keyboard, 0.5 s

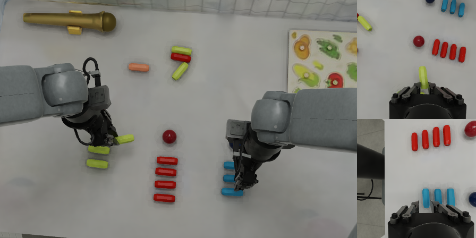R 135 1259 145, -16 94 -31, 8 32 94, 26. L -146 1247 247, 28 95 -12, 15 -17 -97, 18. Camera 1331, 0 97 23, 100 0 0

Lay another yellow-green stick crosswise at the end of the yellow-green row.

R> d3 r10 w23 k3 q1 l2 L> a58 f49 s60 k5 e13 j1 x18
